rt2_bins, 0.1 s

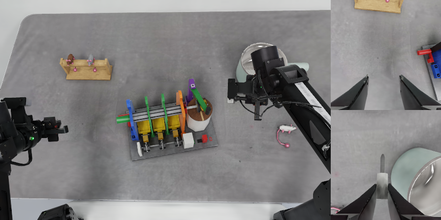R 386 -233 144, 37 -2 -93, 93 -5 37, 12. L 251 332 214, 59 -9 -80, 2 -99 12, 33. Camera -1 2 866, 41 4 -91, 2 -100 -3

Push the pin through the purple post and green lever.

0 128 135 134 118 125 138 255 128 128 128 128 128 128 157
